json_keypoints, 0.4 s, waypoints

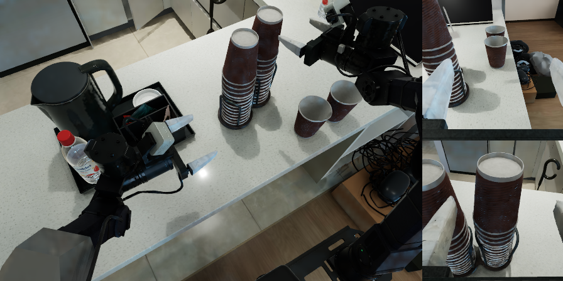R 458 -403 305, 96 22 -17, 22 -98 1, 83. L 344 -98 253, 3 -100 0, -100 -3 -7, 84. Camera 81 18 736, 44 -24 -87, -47 -88 0
{"right": {"points": [342.3, -428.8, 325.8, 446.2, -352.7, 304.5, 469.0, -453.2, 306.0]}, "left": {"points": [340.7, 22.4, 253.1, 292.3, -99.1, 249.1, 396.4, -96.0, 256.4]}}

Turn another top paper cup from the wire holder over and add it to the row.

{"right": {"points": [404.9, -411.9, 307.6, 507.6, -334.3, 286.8, 531.8, -433.5, 286.9]}, "left": {"points": [340.6, 22.4, 253.1, 291.2, -99.2, 249.0, 397.5, -95.9, 256.4]}}
